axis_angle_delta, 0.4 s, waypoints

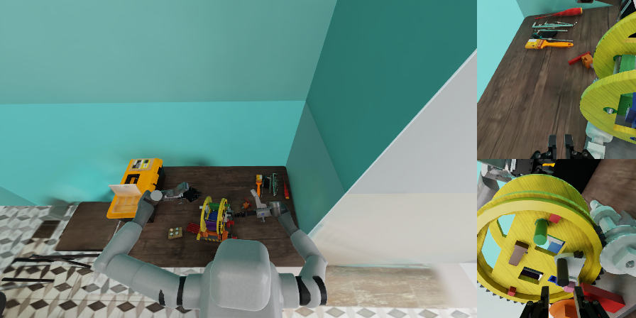R 383 39 133, -11 99 -13, 46 -6 -89, 29. L 498 250 197, 32 -80 -51, -95 -23 -22, 9. Camera -48 -1 1192, 64 1 -77, 0 -100 -1

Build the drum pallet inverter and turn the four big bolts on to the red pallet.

right position: -1.4 -2.1 0.2; rotation: -0.59 -0.20 -0.78 6.5; gripper: 2.9
left position: 4.5 -3.8 0.9; rotation: 0.39 0.64 0.66 11.0; gripper: 4.0
